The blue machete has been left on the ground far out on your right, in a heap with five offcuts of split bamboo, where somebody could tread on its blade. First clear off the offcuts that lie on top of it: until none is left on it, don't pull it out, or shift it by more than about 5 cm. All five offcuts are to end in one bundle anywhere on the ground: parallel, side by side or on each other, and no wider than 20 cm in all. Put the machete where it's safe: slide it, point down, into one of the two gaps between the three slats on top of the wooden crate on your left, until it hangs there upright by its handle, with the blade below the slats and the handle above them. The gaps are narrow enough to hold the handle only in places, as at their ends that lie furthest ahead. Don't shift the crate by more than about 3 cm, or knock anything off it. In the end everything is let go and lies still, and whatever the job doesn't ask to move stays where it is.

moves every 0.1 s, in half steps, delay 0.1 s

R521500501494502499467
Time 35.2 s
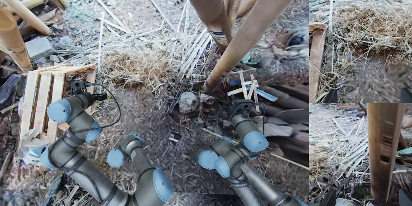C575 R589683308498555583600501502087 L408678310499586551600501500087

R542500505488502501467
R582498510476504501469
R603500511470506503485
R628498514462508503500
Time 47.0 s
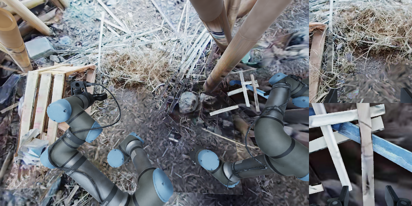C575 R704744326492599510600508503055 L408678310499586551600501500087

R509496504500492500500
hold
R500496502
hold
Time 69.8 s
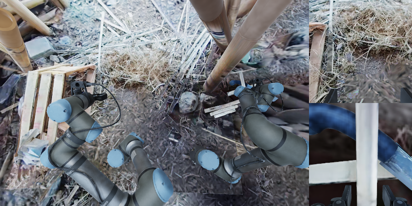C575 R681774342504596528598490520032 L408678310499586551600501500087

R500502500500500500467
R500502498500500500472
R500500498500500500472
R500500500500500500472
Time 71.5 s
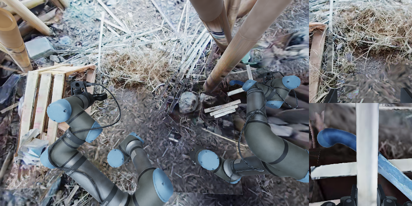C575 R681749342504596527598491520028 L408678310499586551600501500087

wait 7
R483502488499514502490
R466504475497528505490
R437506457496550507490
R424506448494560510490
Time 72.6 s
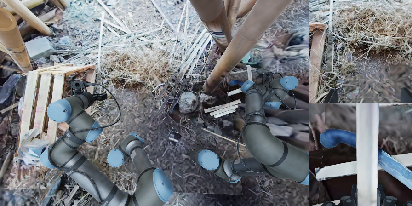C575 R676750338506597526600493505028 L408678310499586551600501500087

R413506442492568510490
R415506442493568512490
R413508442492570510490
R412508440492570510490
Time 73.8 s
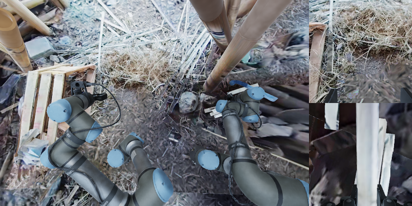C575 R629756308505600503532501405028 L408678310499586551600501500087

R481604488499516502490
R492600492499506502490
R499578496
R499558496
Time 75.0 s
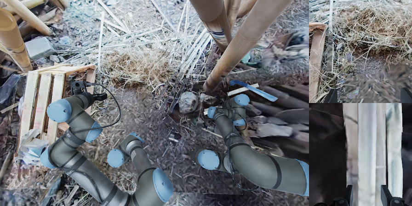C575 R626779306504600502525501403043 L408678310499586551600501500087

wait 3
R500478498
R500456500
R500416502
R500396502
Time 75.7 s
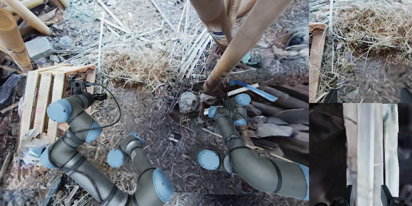C575 R626772306504600501525500403043 L408678310499586551600501500087

R516374517502506500519
R531370530502510501519
R568404562505524503518
R593442581505530505505
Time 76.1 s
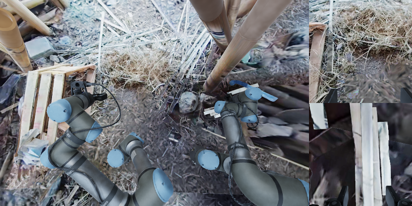C575 R632750311503600503520502402062 L408678310499586551600501500087

R613476599506538507500
R611478600506538507500
R611482600508540506500
R611484600507538504500
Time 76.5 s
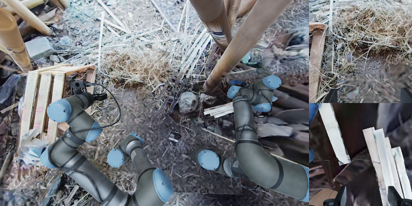C575 R652746329500600506495506400061 L408678310499586551600501500087

R614482601508538506500
R614482601506538507500
R603484589506536507500
R590488580505532505500
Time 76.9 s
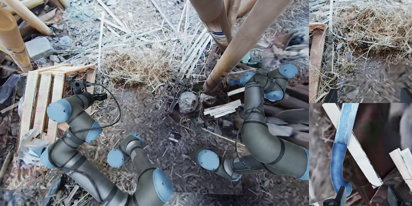C575 R672743347498599510472510405061 L408678310499586551600501500087

R562492555505522503500
R544494541502514501500
R518498516500506502500
R508498508
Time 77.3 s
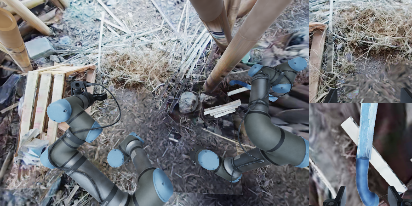C575 R682741355498599513461511408061 L408678310499586551600501500087

hold
hold
hold
R501522504
R499544506
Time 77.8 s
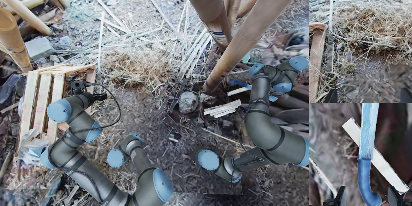C575 R681742355498599513461511409061 L408678310499586551600501500087

R499582513
R495604515501502498500
R496612517
R495606515
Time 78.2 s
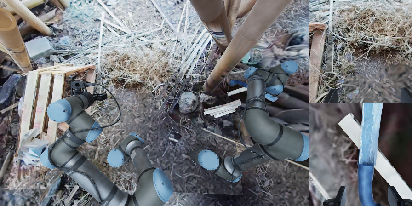C575 R681759358499599513460512409061 L408678310499586551600501500087

R498580511
R498562509
R499540504
R497536505
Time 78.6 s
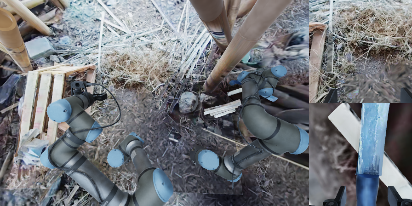C575 R681771359499599513460512409061 L408678310499586551600501500087

R499520502500500500460
R499510502500500500460
R500502500500500500460
R498502500500500500460
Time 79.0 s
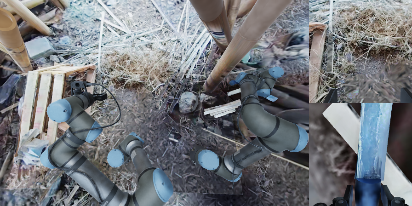C575 R681773360499599513460512409036 L408678310499586551600501500087

R500500500500500500463
R500500500500500500463
R500500500500500500463
hold
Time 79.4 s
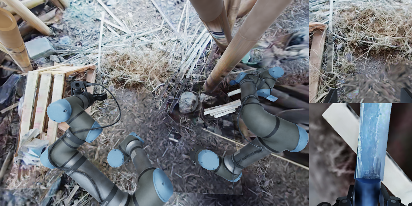C575 R681773360499599513460512409036 L408678310499586551600501500087

R500482500506500507490
R502462500511500512490
R509430496530502516490
R515410494544506512490
R522396489560512511490
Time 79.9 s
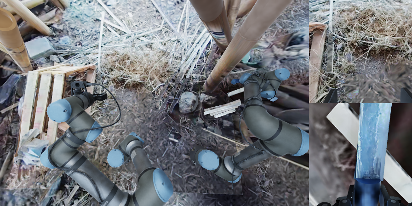C575 R682764359491595528458522412036 L408678310499586551600501500087

R528392487564516510490
R535390482568520509490
R539390481568522509490
R540402476563526508490
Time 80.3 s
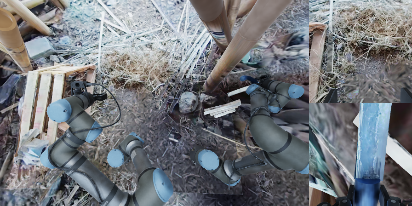C575 R688746356492576565446551433036 L408678310499586551600501500087

R540412476558526509490
R543414472554528510490
R546410469556530512490
R531404466539522509490
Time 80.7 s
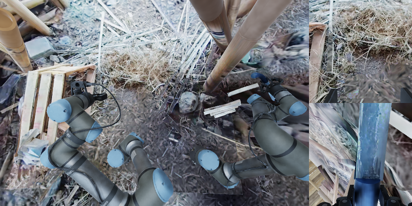C575 R696729352502547588433566466036 L408678310499586551600501500087

R511404469522512505490
R497422478
R496440484
R498472492
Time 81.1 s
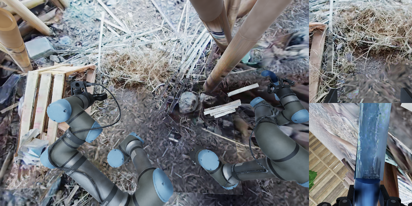C575 R697716348505539592430567475036 L408678310499586551600501500087

R499482496
R500492498
R500494500
R500494500
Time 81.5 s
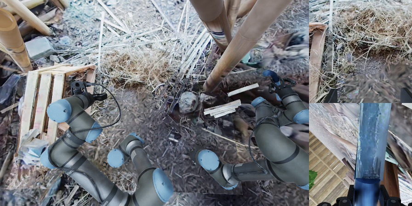C575 R697715347505539592430567476036 L408678310499586551600501500087

R500496500
R500496500
hold
hold
hold
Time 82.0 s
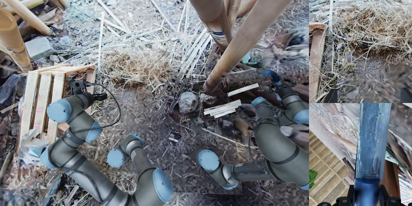C575 R697714347505539592430568476036 L408678310499586551600501500087

hold
R482488492502504508490
R465478483501506514490
R429456467502514528490
R410444457502516536490
R397434452504520542490
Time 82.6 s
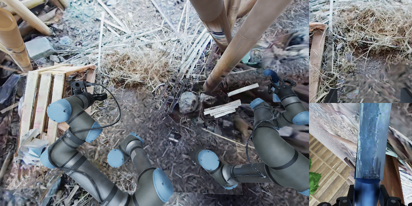C575 R686707342506538592420557482036 L408678310499586551600501500087

R403438455503518540490
R395436452502518543490
R385430448502520545490
R375426449502518545490
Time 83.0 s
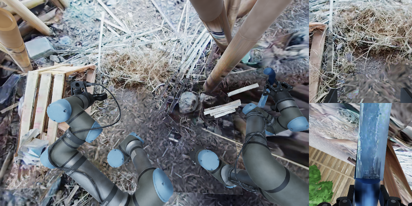C575 R668694333507538592406534493036 L408678310499586551600501500087

R372430454503514540490
R367436459504506534490
R366440463503502532490
R362446470504496526490
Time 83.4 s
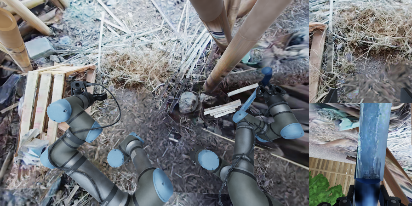C575 R644682325504537593401512499036 L408678310499586551600501500087

R359446475503494522490
R366456482503488514490
R376462486505486511490
R373468492506480507490
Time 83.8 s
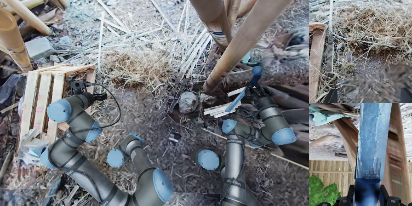C575 R620672321494534594400501493036 L408678310499586551600501500087

R357468494505476505490
R350468498505474503490
R348472498507472503490
R348474500507472503490
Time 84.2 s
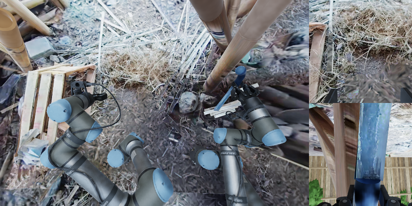C575 R594666320479530593402499478036 L408678310499586551600501500087

R348478498507472503490
R358482500507474504490 L516488498504504499482
R369486501507476504490 L533478499507510496482
R365488502507474504490 L563456496515518494484
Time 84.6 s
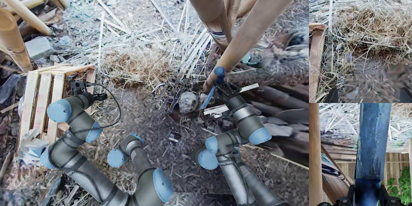C575 R568661320462524589408499462036 L411677310501585553600501498070

R353488503507472504490 L581444496519524494500
R345492503510470506490 L601428493525530492500
R343496505510470506490 L609424493526532490500
R343498505508470508490 L613420492526534490500
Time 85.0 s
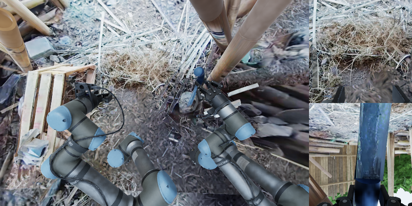C575 R541659320446517582416499445036 L427665309515576563598497481069

R344498507508468506490 L613420492526534490500
R343496505508468508490 L615420492527534492500
R343498505510468506490 L615420490528534489500
R355498503508472506490 L615420490526534490500
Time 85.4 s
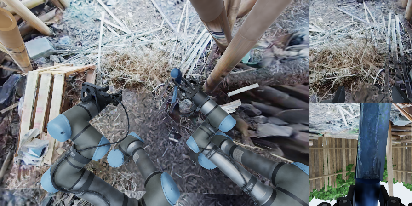C575 R513658321430510571429498430036 L448651307533564570591496460069

R366498504508474506490 L613420490526534490500
R378498504508476506490 L601430491523530493500
R380500503508476506490 L587440494521524493500
R410500502505482503490 L559458497515516494500
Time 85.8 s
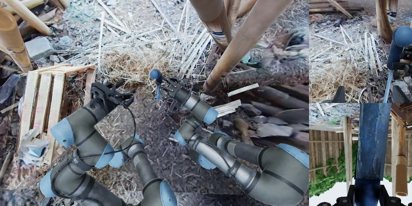C575 R490657322419503559441500419036 L466638306550551570582499443069

R437502502502488501490 L540472497509512496500
R474502502 L514490499504506499500
R486504501 L506496501
R496504501
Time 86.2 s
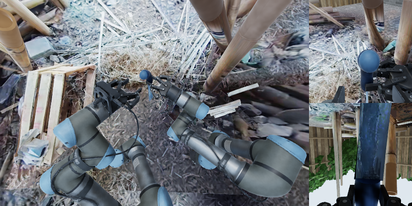C575 R482656322416502555445500416036 L471634305554547570579500439069

R498504500
hold
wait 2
L511510512
L524520525
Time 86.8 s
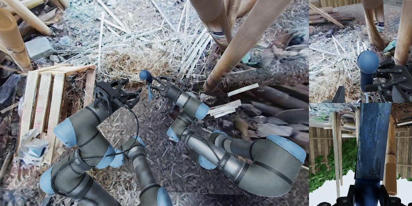C575 R482657322416502555445500416036 L471635306554547570579501439069

L543534543500500498500
L549542554501500496500
L547540553
L539534544
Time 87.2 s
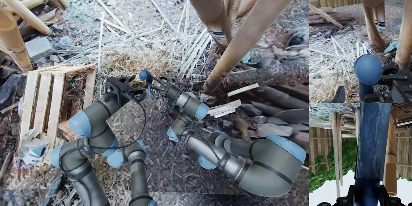C575 R482657322416502555445500416036 L480642315555546570579499438069

L530524534
L528522533
L520518526
L518516523
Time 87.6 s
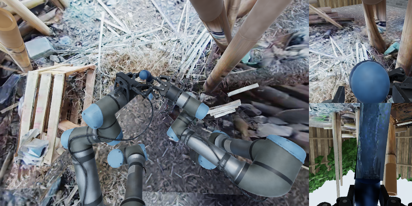C575 R482657322416502555445500416036 L485646321555546570579499438069

L509508512500500500460
L506504507500500500460
L500500500500500500460
L500498500500500500460
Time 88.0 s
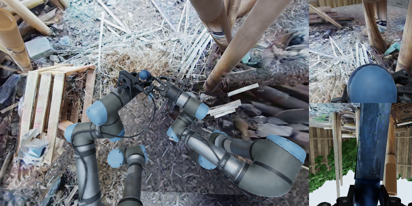C575 R482657322416502555445500416036 L486647322555546570579499439036

L502498500500500500464
L502498500500500500467
L501498498500500500467
L501498498500500500467
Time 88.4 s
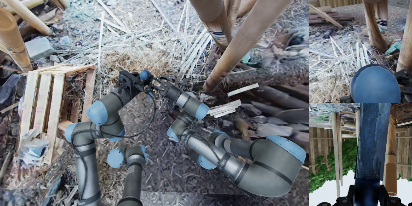C575 R482657322416502555445500416036 L486647323555546570579500439033

hold
hold
hold
hold
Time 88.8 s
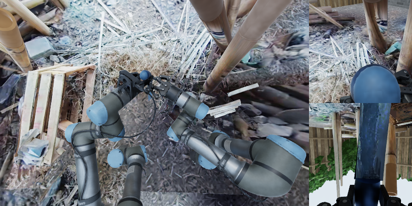C575 R482657322416502555445500416036 L486647323554546570579500439033

R500500498500500500523
R500500498500500500523
R500500498500500500523
R502500500500500500517
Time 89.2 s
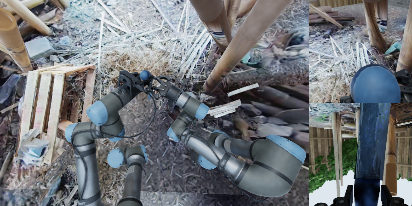C575 R482657322416502555445500416055 L486647322554546570579500439033

R520500487500500500505
R537500475
R569500453
R587500443
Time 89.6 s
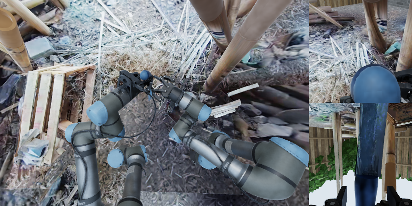C575 R488657318416502555445500416059 L486647322555546570579500439033

R598504445495504497500 L478492501500498500490
R592508456491506496500 L455486500500494500490
R607524473473518488500 L412472502502488500490
R625540483459528483500 L389464501502484500490
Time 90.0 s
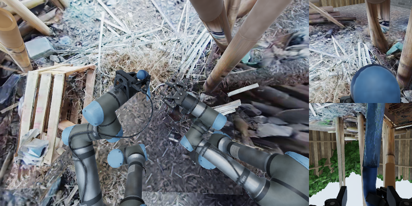C575 R505659309419508558442497419059 L479645322553546572581499441033

R630546495452534478500 L363454503502482500490
R619548499452532478500 L356454500502482500490
R619548501449534477500 L352452501502480500490
R630552501445538476500 L352452501504480499490
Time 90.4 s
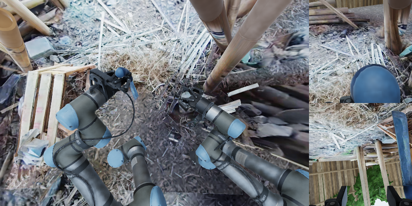C575 R528668309435538566425483436059 L454637322544545578587499451033

R638556501443540474500 L352450501502480500490
R638556501441540475500 L352452501502482500490
R627552499445536476500 L352452501502480500490
R617548500449534477500 L351454502502480500490
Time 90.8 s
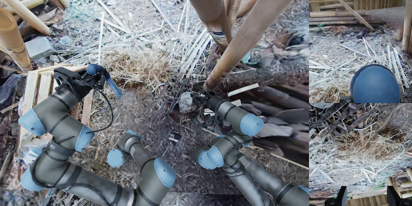C575 R552678309460570559409478464059 L428628323535544583592500462033

R621550501449534477500 L351452502502480500490
R634554502448538477500 L351452502502482500490
R643560508448540479500 L352454501502482500490
R644560512452542480500 L351456502502480500490
